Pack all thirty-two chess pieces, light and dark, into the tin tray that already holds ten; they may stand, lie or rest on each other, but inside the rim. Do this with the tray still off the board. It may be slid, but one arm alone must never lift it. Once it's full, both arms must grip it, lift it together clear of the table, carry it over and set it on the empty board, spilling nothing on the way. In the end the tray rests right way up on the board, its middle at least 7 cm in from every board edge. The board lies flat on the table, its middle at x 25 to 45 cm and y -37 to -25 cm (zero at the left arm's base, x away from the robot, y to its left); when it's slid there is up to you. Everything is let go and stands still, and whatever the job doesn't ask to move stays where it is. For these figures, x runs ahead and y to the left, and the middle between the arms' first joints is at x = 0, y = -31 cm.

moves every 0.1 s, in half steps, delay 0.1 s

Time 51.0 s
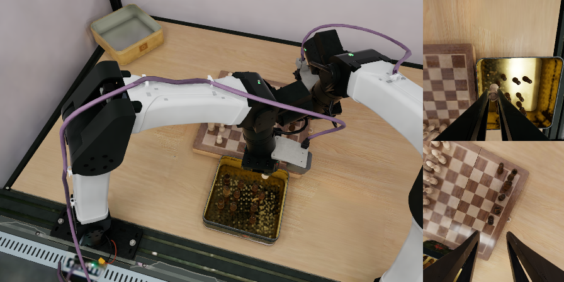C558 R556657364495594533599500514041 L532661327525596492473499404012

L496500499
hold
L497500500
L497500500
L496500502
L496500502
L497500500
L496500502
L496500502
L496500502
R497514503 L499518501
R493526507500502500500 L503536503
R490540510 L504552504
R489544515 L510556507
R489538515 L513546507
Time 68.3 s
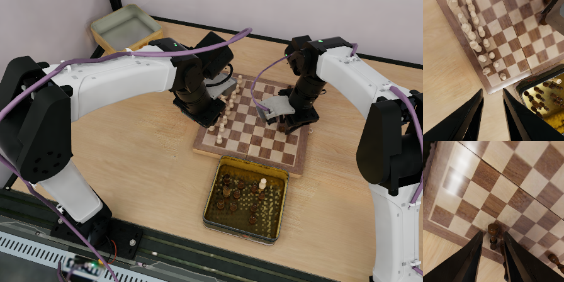C558 R550673365486599495472501596031 L499657359521596521575498434028

R500512500
R500512500
R500512500
R500512500
R500512500
R500512500
R500512500
R500510500
R500510500
R500510500
R500508500
R500506500
R500506500
R500506500
R500506500
R500506500
R500506500
hold
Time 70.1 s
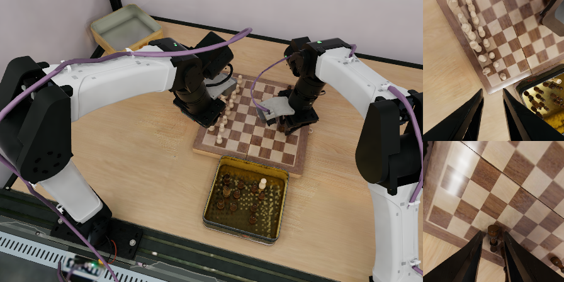C558 R550675365486599494472502596031 L499657359521596521575498434028

hold
hold
hold
R499498501500500500468
R499498501500500500468
R499498501500500500484
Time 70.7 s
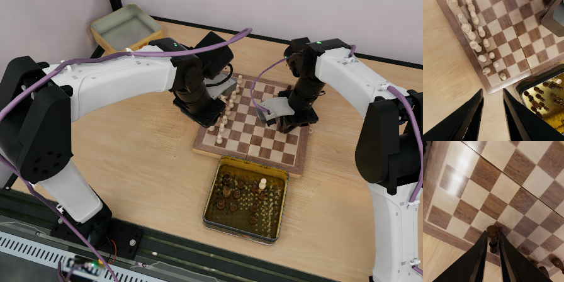C558 R550675365486599494472502596015 L499657359521596521575498434028

R499498501500500500485
R499498501500500500485
R500498500500500500485
R500476500
R501452499
